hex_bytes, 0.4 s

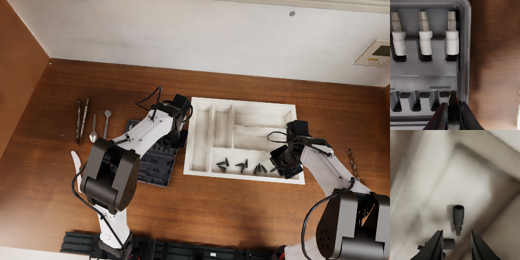R 319 800 228, 2 100 6, 44 4 -90, 24. L -66 794 310, 1 100 1, 98 -1 -20, 11. Camera 845, 2 90 43, 100 -2 0

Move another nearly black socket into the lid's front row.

8017FF8747D17E3806C018017F784981A7EC804F2D
